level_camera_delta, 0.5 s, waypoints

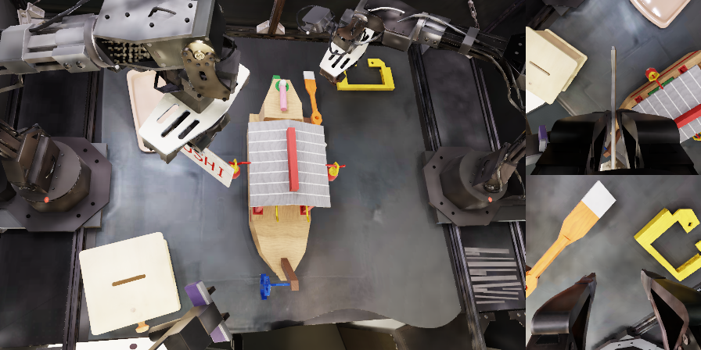R 314 744 515, 13 99 5, 61 -12 78, 46. L 3 504 210, 0 100 -5, 60 5 80, 3. Camera 861, 17 93 32, 98 -18 0

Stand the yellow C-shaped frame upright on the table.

R524515542487547502501 L494487508508469502497
